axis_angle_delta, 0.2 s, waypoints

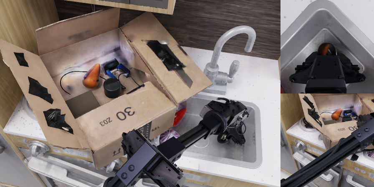R 442 -284 -38, 25 -14 -96, -66 -75 -6, 39. Camera 27 -161 624, 58 15 -80, 26 -97 0

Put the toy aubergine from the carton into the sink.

position: 0.0 0.0 0.0; rotation: 0.02 -0.98 -0.21 0.1; gripper: 5.3
